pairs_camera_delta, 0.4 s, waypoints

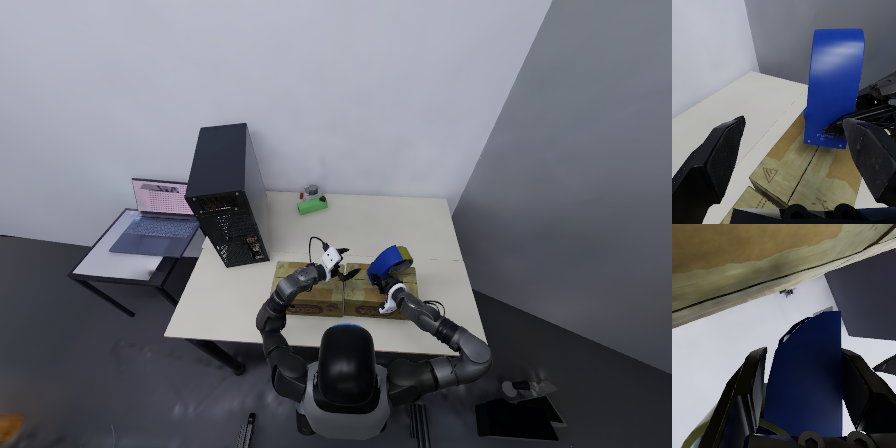R 147 173 932, -42 -41 81, -88 -4 -47, 45. L 50 117 881, 85 -25 47, 49 71 -50, 75. Camera 1055, -1 -64 -77

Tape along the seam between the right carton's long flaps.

R: position x=-63 y=-4 z=+1 rotation rx=+1.9 ry=-4.7 rz=-8.4 grip=-25 | L: position x=+6 y=-5 z=-24 rotation rx=+1.7 ry=+6.3 rz=-1.7 grip=+1
